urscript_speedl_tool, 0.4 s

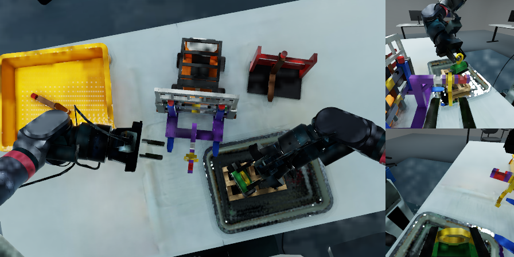R 136 826 48, -78 43 -45, -50 0 87, 38. L -83 782 110, 98 18 -11, -12 0 -99, 22. Camera 992, 0 98 21, 100 0 0

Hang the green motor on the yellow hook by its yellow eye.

speedl(in_tool([0.005, 0.023, 0.045, -0.30, 0.00, 0.13]), a=5) # right
rq_move(255) # right
speedl(in_tool([0.000, 0.000, 0.000, 0.00, 0.00, 0.00]), a=5) # left
rq_move(137) # left
